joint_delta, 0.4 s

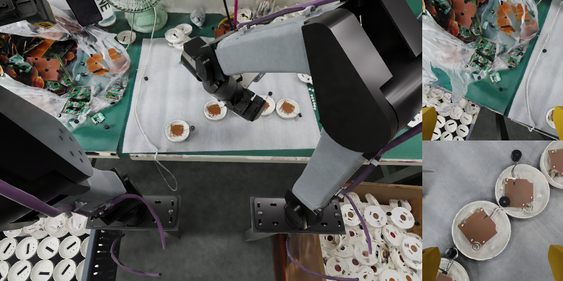R joints 40 100 60 -48 32 78, 287 -67 271, 37 -39 -84, -65 -76 7, 84. L joints 37 77 97 -82 7 11, 237 343 523, 44 18 -88, 40 -92 1, 93. Camera -85 9 768, 45 1 -89, 2 -100 0

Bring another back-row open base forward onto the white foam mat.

R479499482571513467499
